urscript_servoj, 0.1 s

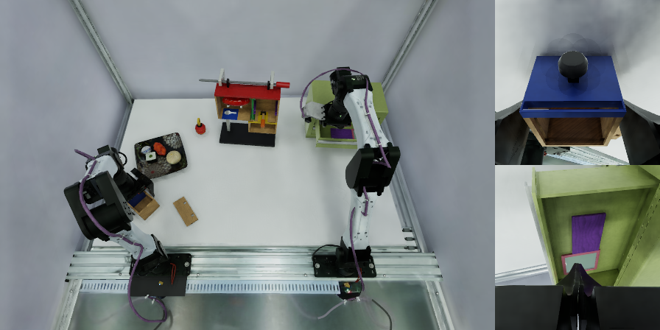R joints 3 123 127 -83 1 -83, 449 -316 182, 20 -1 -98, 98 -6 20, 0. L joints 28 94 56 -53 0 -24, 216 409 36, 1 0 -100, 79 -62 1, 90. Camera -174 2 951, 51 1 -86, 1 -100 -1
servoj([0.0505, 2.1520, 2.2251, -1.4546, 0.0134, -1.4554]) # right
rq_move(255) # right
servoj([0.4853, 1.6342, 0.9838, -0.9209, -0.0056, -0.4123]) # left
rq_move(2) # left

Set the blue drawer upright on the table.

rq_move(254) # right
servoj([0.4801, 1.6347, 0.9555, -0.9042, -0.0056, -0.4104]) # left
rq_move(12) # left
